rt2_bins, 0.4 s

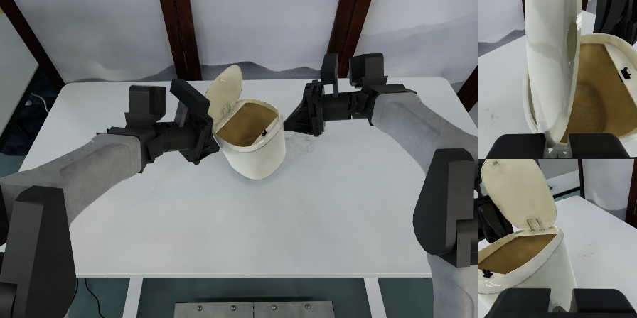R 536 -66 121, 21 93 -30, 93 -28 -22, 0. L 485 96 106, 52 -69 -50, -77 -63 8, 0. Camera 61 23 644, 59 3 -80, 1 -100 -2

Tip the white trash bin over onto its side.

0 128 128 129 128 127 128 255 127 127 130 127 127 127 255
